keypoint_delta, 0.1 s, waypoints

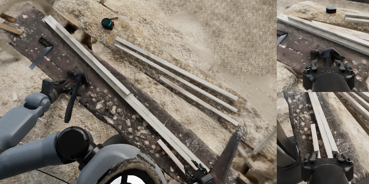R 257 1122 -90, -25 86 45, 87 -1 49, 46. L -391 1126 351, 18 80 57, 95 0 -31, 61. Camera 1211, 0 97 25, 100 0 0

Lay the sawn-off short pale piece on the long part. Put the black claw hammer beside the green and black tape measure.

R487505508503506484490506489 L498498485493503499501503494
